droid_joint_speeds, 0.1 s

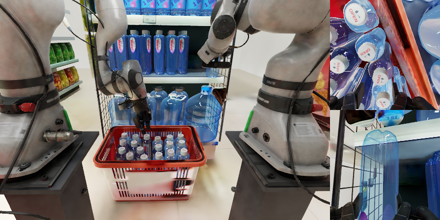R joints 0 -12 18 -164 -139 134 -17, 487 -279 653, 91 -22 -34, 24 97 -1, 58. L joints -12 49 -17 -136 -12 183 -77, 353 74 292, -10 -18 -98, 91 -42 -1, 51. Camera -424 -3 735, 92 -2 -39, -2 -100 1

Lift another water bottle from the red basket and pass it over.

[-0.10, 0.33, -0.09, 0.35, -0.18, 0.00, -0.05, 0.80, -0.02, 0.25, 0.04, 0.17, 0.05, 0.08, 0.00, 0.44]
